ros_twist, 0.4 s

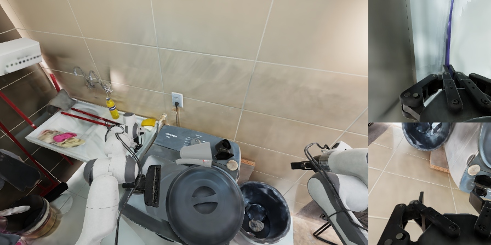R 350 -445 316, 48 -1 -88, 1 100 -1, 87. L 722 466 -82, -14 5 -99, 39 92 -1, 7. Camera -69 58 1034, 70 3 -71, 1 -100 -3

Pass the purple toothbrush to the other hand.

right_twist: {linear: {x: 0.102, y: 0.158, z: 0.012}, angular: {x: 0.33, y: 0.11, z: 0.20}}
right_gripper: {position: 0.088}
left_twist: {linear: {x: -0.009, y: -0.002, z: 0.127}, angular: {x: -0.01, y: 0.00, z: 0.00}}
left_gripper: {position: 0.000}
